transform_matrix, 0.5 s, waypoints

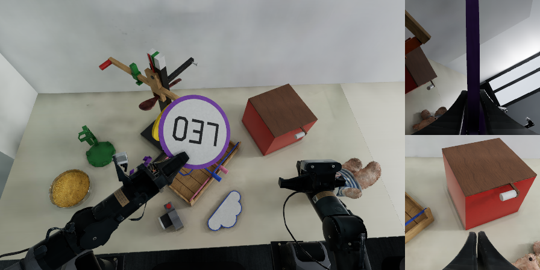R 220 -303 276, 84 -5 -55, -5 -100 2, 0. L 205 28 415, 59 -81 1, -40 -28 87, 7. Camera -3 4 895, 48 -5 -88, -7 -100 2
right matrix: 0.546 -0.053 0.836 0.220 -0.016 -0.999 -0.052 -0.303 0.838 0.015 -0.546 0.276; gripper: 0.000
left matrix: 0.702 -0.398 0.591 0.205 0.520 -0.280 -0.807 0.028 0.486 0.874 0.010 0.415; gripper: 0.007

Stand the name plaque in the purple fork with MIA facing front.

right matrix: 0.545 -0.052 0.837 0.220 -0.016 -0.999 -0.052 -0.303 0.838 0.015 -0.545 0.276
left matrix: 0.700 0.156 0.697 0.207 0.708 -0.026 -0.705 0.109 -0.092 0.987 -0.129 0.400; gripper: 0.000
